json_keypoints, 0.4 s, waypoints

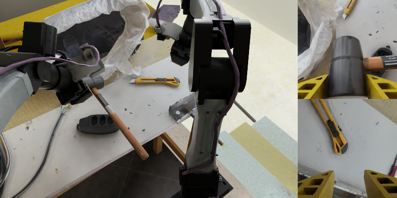R 336 -452 130, 27 -1 -96, 46 -88 14, 36. L 365 -131 180, 27 -56 -78, -94 3 -35, 41. Camera -123 2 701, 51 -37 -78, -59 -81 0
{"right": {"points": [303.7, -451.5, 245.6, 323.1, -428.1, 126.2, 348.8, -476.7, 133.8]}, "left": {"points": [332.5, -63.3, 274.1, 336.2, -129.6, 169.5, 393.8, -131.5, 190.8]}}

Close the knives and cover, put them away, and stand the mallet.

{"right": {"points": [303.6, -451.4, 245.6, 323.1, -428.0, 126.2, 348.8, -476.8, 133.8]}, "left": {"points": [343.7, -67.0, 291.3, 359.1, -108.3, 179.2, 376.6, -115.3, 186.0]}}
